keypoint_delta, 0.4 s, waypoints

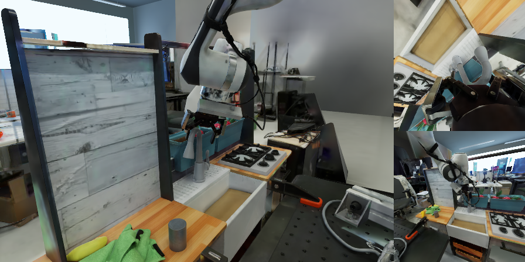R 7 247 774, -26 95 19, -96 -22 -19, 85. Camera 416, 0 26 97, 100 0 0

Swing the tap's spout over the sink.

R535497483506502500497501498
